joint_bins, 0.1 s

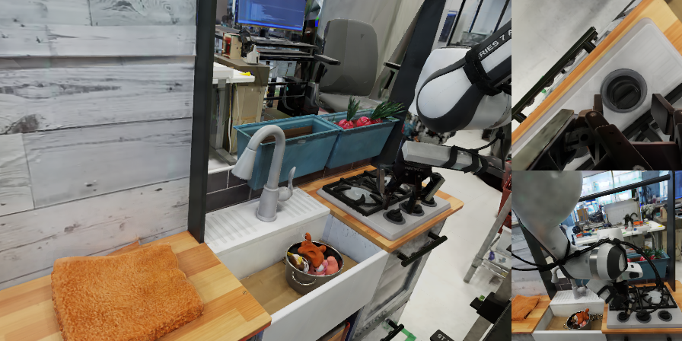R joints -37 68 12 -81 -22 146 29, 610 -286 153, -2 1 -100, 68 74 0, 52. Camera 314 394 519, 69 -57 -44, -58 -80 13

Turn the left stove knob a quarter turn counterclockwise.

128 130 128 130 128 128 127 147
